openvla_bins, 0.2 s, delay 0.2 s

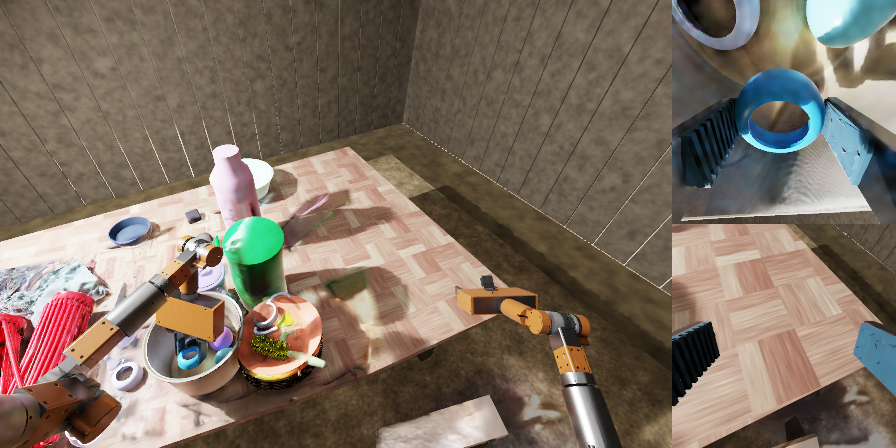R 397 189 908, 1 0 100, 100 -3 -1, 88. L -361 320 797, -12 94 31, 96 20 -22, 54. Base. Camera 885, 0 -73 -68

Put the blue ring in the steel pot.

128 128 128 128 128 128 255 128 138 137 129 128 128 126 128 128 128
